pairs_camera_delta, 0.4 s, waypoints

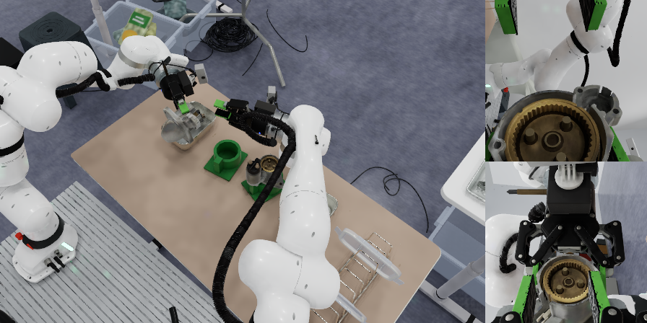R -73 -162 1297, -94 -32 15, 0 43 90, 47. L -165 -125 1285, 40 79 -46, -7 -47 -88, 80. Camera 1303, 0 -55 -83

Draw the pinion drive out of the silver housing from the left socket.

R: position x=+0 y=-1 z=+0 rotation rx=-0.6 ry=+0.3 rz=-0.5 grip=-1 | L: position x=+0 y=-3 z=-6 rotation rx=-0.5 ry=+0.2 rz=-0.2 grip=-40
